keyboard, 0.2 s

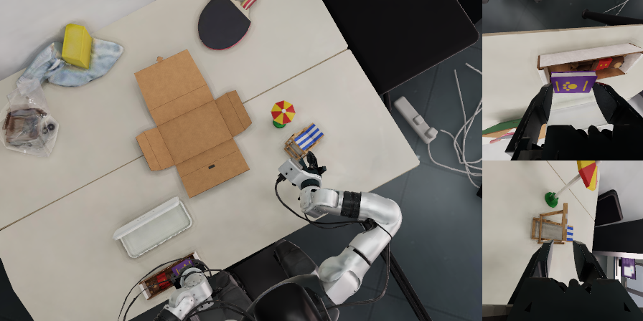R 179 1258 184, 0 61 79, 58 -64 50, 29. L -154 1291 -123, -33 93 17, -84 -21 -49, 58. Camera 1354, 0 99 14, 100 0 0

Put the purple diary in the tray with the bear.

R> d1 f2 w5 L> f5 x6
